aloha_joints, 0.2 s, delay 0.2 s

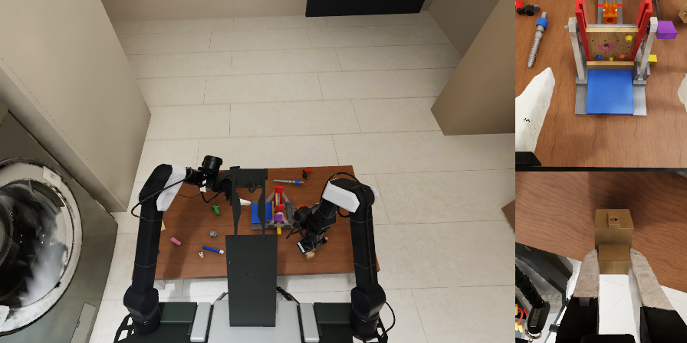R joints 30 107 -34 -5 -14 3, 214 -209 346, -2 0 -100, 43 -90 -1, 22. L joints -24 113 -82 5 -44 60, 398 30 495, 0 -89 -46, -100 0 0, 100. Camera -175 -26 1455, 57 1 -82, 0 -100 -2
[-0.412, 1.972, -1.436, 0.096, -0.768, 1.050, 0.99, 0.525, 1.865, -0.601, -0.094, -0.249, 0.044, 0.22]

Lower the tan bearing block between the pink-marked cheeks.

[-0.412, 1.972, -1.436, 0.096, -0.768, 1.050, 1.00, 0.443, 1.788, -0.999, 0.343, -0.211, 0.116, 0.00]
